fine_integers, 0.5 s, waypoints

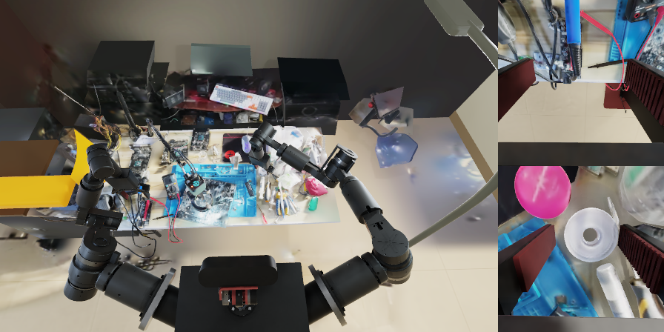R 576 -100 28, 22 -12 -97, -50 -86 -1, 65. L 370 470 168, 0 1 -100, 2 -100 -1, 86. Camera -108 -28 1204, 52 0 -86, -2 -100 -1
57649,-10020,2825,29542,-8005,3800,6479,37016,46989,16831,-31329,-295,53,8560

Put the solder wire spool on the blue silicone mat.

57658,-10007,2586,29538,-7991,3802,1106,37016,46986,16836,-31329,-291,47,8560
